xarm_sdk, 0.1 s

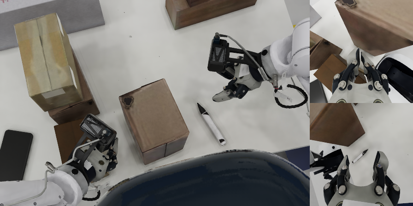R 438 -204 162, 11 63 -77, 87 -43 -24, 70. L 380 67 145, 50 -64 -59, -79 -62 0, 0. Camera 189 22 1045, 27 -8 -96, -27 -96 0
right.set_servo_cartesian([438.3, -204.2, 161.5, -162.8, -36.7, 53.0])
right.set_gripper_position(512)
left.set_servo_cartesian([380.2, 66.6, 144.8, 179.8, -53.9, -51.7])
left.set_gripper_position(0)

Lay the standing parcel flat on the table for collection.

right.set_servo_cartesian([436.8, -183.4, 164.8, -162.5, -32.0, 61.4])
right.set_gripper_position(511)
left.set_servo_cartesian([381.6, 62.6, 143.8, 180.0, -54.3, -52.0])
